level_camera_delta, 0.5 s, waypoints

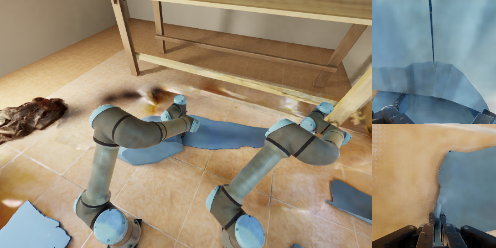R 824 946 758, 5 98 19, -96 0 27, 9. L -36 950 768, 0 100 0, -27 0 96, 88. Camera 980, 0 74 67, 100 0 0

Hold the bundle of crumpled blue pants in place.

R607498382500517500491 L500500500
